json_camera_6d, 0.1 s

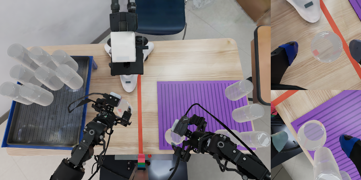R 170 170 675, -34 4 94, 50 -84 22, 87. L -65 58 733, 33 -40 85, 90 41 -16, 78. Camera 868, -5 -29 -96
{"right": {"position": [0.170, 0.170, 0.675], "rotation": [-0.792, -0.548, -0.269, 0.504, -0.836, 0.218], "gripper": 0.087}, "left": {"position": [-0.065, 0.058, 0.733], "rotation": [0.284, -0.821, -0.494, 0.899, 0.407, -0.159], "gripper": 0.078}}

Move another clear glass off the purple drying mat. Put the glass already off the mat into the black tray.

{"right": {"position": [0.175, 0.175, 0.674], "rotation": [-0.801, -0.541, -0.257, 0.495, -0.839, 0.226], "gripper": 0.087}, "left": {"position": [-0.056, 0.061, 0.737], "rotation": [0.294, -0.820, -0.491, 0.891, 0.421, -0.171], "gripper": 0.079}}
